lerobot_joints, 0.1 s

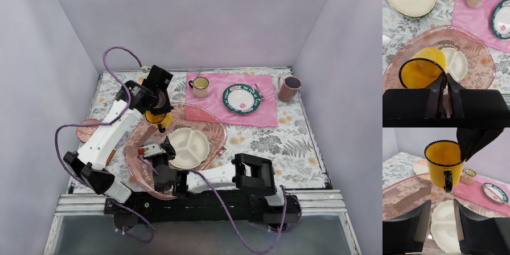R joints 86 115 75 48 77 -22, 197 149 219, 99 16 5, 15 -96 24, 41. L joints -35 88 103 -72 -16 -41, 297 128 278, 60 -7 -80, 14 -97 19, 5. Camera -183 16 952, 51 2 -86, 0 -100 -3
{"right_j1.pos": 86.0, "right_j2.pos": 115.3, "right_j3.pos": 75.1, "right_j4.pos": 48.3, "right_j5.pos": 76.7, "right_j6.pos": -21.9, "right_grip.pos": 45, "left_j1.pos": -35.1, "left_j2.pos": 88.1, "left_j3.pos": 103.3, "left_j4.pos": -71.9, "left_j5.pos": -16.2, "left_j6.pos": -41.3, "left_grip.pos": 5}

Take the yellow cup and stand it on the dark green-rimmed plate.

{"right_j1.pos": 82.5, "right_j2.pos": 110.6, "right_j3.pos": 72.1, "right_j4.pos": 42.6, "right_j5.pos": 69.2, "right_j6.pos": -16.8, "right_grip.pos": 46, "left_j1.pos": -35.1, "left_j2.pos": 88.1, "left_j3.pos": 103.3, "left_j4.pos": -71.9, "left_j5.pos": -16.2, "left_j6.pos": -41.3, "left_grip.pos": 0}
